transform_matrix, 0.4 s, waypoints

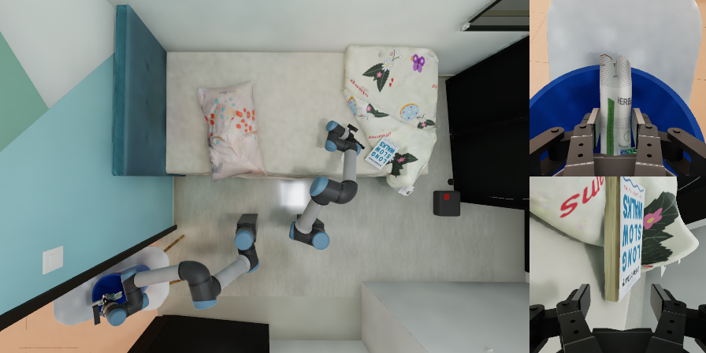R 631 -553 92, -40 -82 -40, -48 -19 86, 56. L -322 1041 376, -9 70 -71, 99 13 0, 29. Camera 404 107 1774, 0 0 -100, 1 -100 0
right matrix: 0.780 -0.483 -0.397 0.631 -0.534 -0.186 -0.825 -0.553 0.325 0.856 -0.403 0.092; gripper: 0.056
left matrix: -0.091 0.992 -0.091 -0.322 0.707 0.129 0.695 1.041 0.701 -0.001 -0.713 0.376; gripper: 0.029

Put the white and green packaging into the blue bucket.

right matrix: 0.779 -0.484 -0.398 0.631 -0.535 -0.184 -0.824 -0.553 0.326 0.855 -0.403 0.092
left matrix: -0.090 0.992 -0.090 -0.323 0.705 0.127 0.698 1.044 0.704 -0.001 -0.711 0.376; gripper: 0.000
